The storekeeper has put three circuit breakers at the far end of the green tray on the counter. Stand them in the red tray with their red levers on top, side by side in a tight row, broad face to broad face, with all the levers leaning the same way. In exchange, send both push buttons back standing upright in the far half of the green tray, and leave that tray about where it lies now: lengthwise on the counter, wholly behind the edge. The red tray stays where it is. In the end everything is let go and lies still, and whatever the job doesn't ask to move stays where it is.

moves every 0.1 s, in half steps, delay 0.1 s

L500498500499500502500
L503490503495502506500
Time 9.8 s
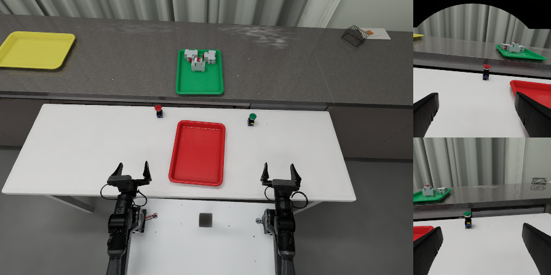C561 R576708337505498600600502495100 L428712337496511599600495504100

L505480504487506512500
L508464509480508520500
L510448516475512529500
L511442528471514533500
L510442538467516538500
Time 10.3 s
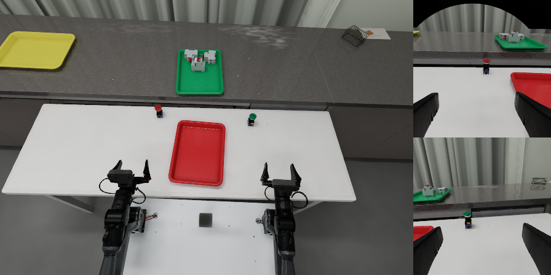C561 R576708337505498600600502495100 L429706340499527596599511498100

L511444546466516539500
L510450556466518542500
L510456562466518542500
L509462566469518542500
L511470564472516539500
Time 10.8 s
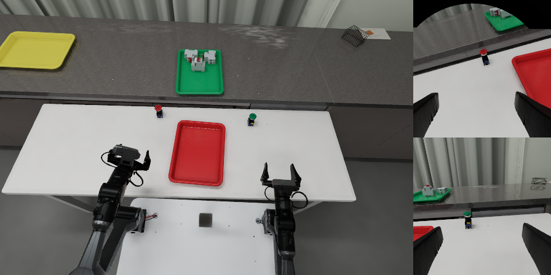C561 R576708337505498600600502495100 L430697351499550587592534481100

L509476557477514533500
L508482546482510527500
L504486530489508519500
L502488513495504512500
L499490502499502507500
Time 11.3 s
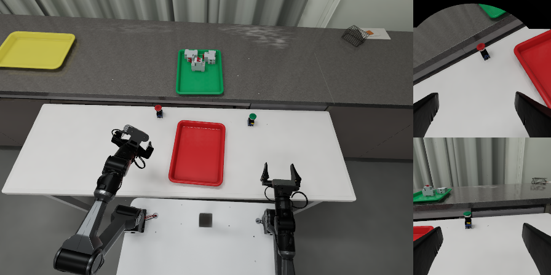C561 R576708337505498600600502495100 L432696359497559581585544471100

L498488499
L498488499
L500490497
L500488497
L500488497
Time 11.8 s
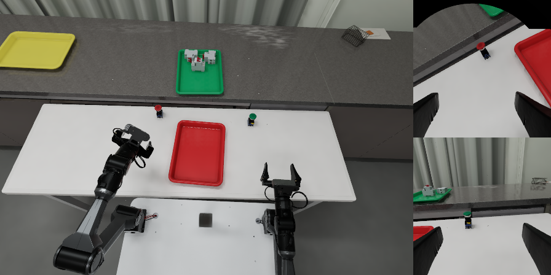C561 R576708337505498600600502495100 L431696359496559581585544471100

L500488497
L500488497
L500488497
L500488497
L498490496
L498492496
